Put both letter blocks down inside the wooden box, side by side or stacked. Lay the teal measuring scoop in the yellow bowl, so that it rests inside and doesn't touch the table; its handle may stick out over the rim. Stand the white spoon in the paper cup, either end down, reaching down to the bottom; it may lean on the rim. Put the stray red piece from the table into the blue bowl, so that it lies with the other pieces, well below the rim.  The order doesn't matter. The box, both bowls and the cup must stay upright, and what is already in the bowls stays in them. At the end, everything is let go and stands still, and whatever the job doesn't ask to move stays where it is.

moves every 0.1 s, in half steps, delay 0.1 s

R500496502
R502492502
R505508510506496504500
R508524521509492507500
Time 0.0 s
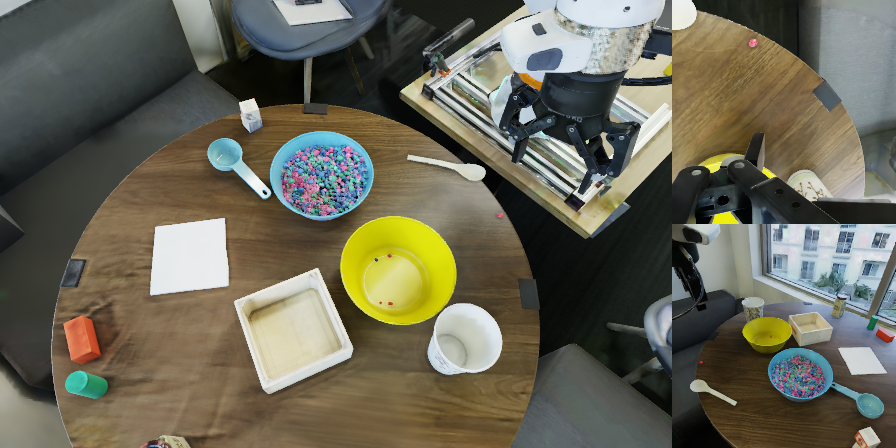C563 R570623329513597477568475431088e626549446

R514554531513486509500
R515578541517484511500
R515588543517482511500
R513594541515482513460
R511594539515482515460
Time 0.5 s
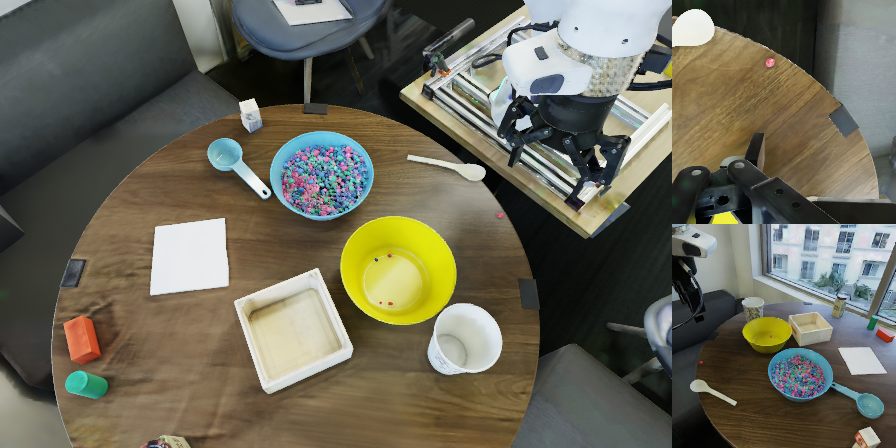C563 R573633334511599486573483434087e626549445

R509592539513482515460
R509584535513482515460
R506572531509484513465
R504560524507486511474
R502548520505488510484
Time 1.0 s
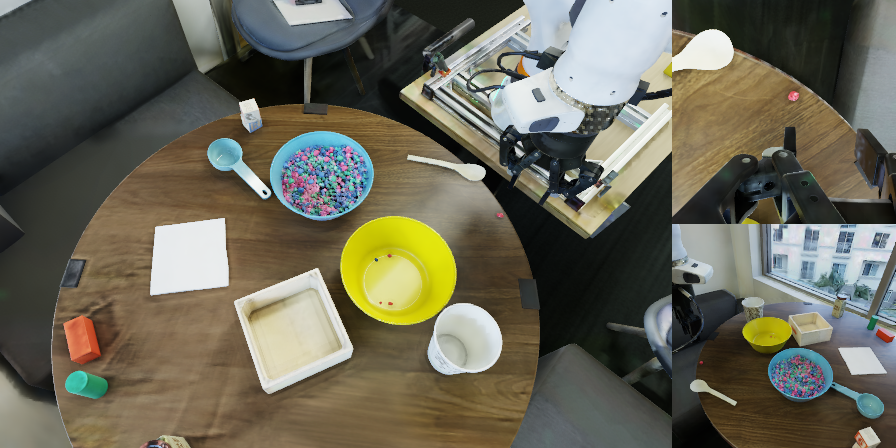C563 R575648340506600496579493439042e626549444

R501540518505490508493
R499532514503492508500
R499528512503492508500
R497526510501492508500
R499524510502492506500
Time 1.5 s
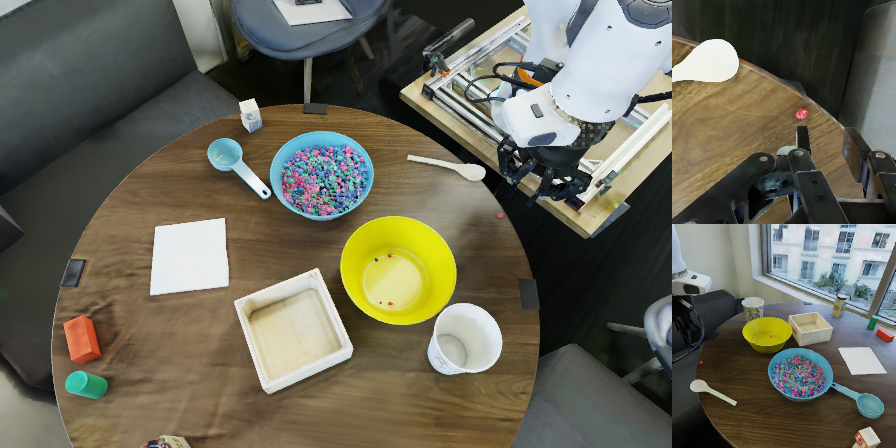C563 R576654342503600499581497442030e626549443

R499524510502494506500
R497522510502494506500
R497516508500494506500
R498510506500494506500
R498506506500496506500
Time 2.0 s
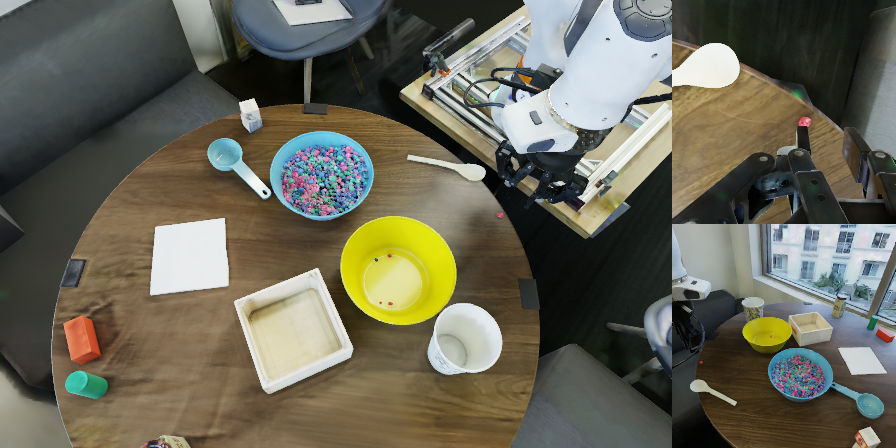C563 R576657343502600500582498443030e626549442

R496506504500496506500
R496504504500496504500
R498504506
R500502504
hold
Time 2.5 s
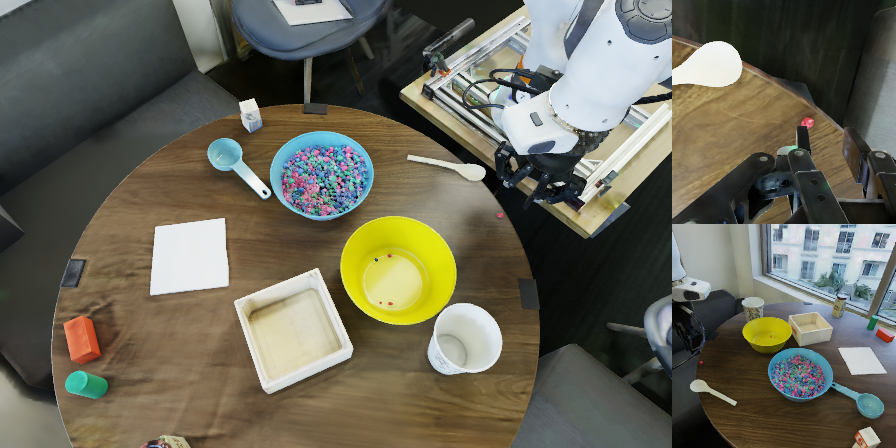C563 R576658343501600501583500444030e626549442

hold
hold
R500496502
hold
hold
hold
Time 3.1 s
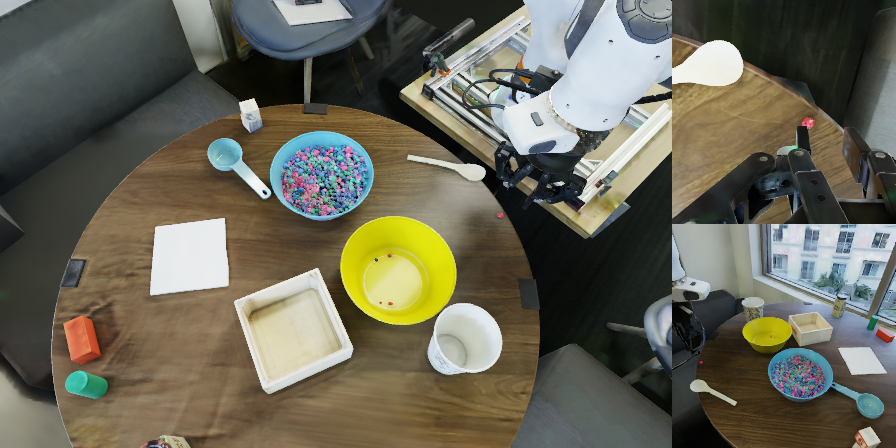C563 R576658343500600500583500444030e626549443

hold
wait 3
R498506502500496500500
R494510502
R492516501500492500500
R488518499500490500500
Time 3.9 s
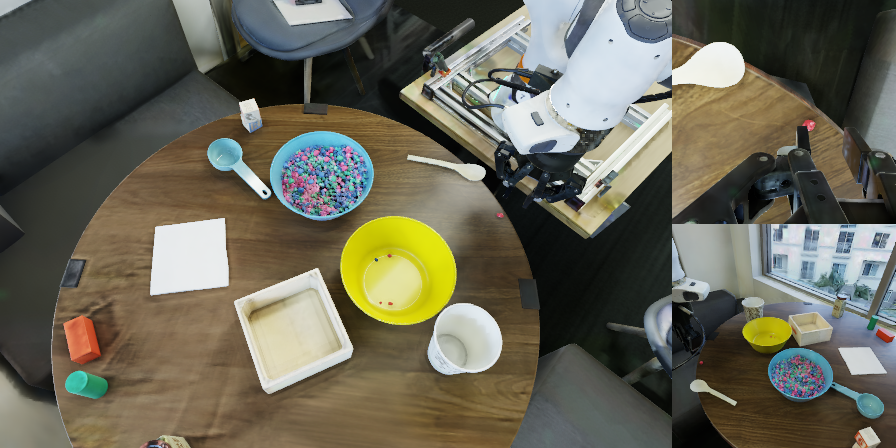C563 R576658344500600500584500446030e626549443

R484520499500490500500
R484518497500492500500
R486522495
R489524493
R491526493
